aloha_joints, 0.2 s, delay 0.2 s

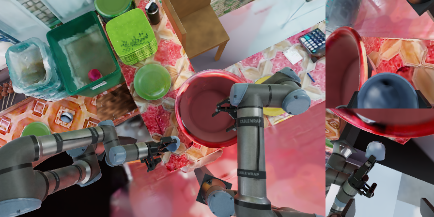R joints -74 -97 -89 -133 133 13, 334 -240 538, -72 50 -49, -42 -87 -27, 88. L joints -139 -86 -148 13 82 69, 172 -79 366, 38 -66 -65, -69 27 -67, 77. Camera 219 -114 1382, 11 14 -98, 35 -93 -10
[-2.435, -1.502, -2.590, 0.231, 1.431, 1.205, 0.88, -1.295, -1.690, -1.549, -2.319, 2.314, 0.222, 1.00]

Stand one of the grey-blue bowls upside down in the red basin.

[-2.403, -1.798, -2.495, 1.002, 1.375, 1.570, 0.43, -1.276, -1.779, -1.574, -2.434, 2.455, 0.174, 1.00]
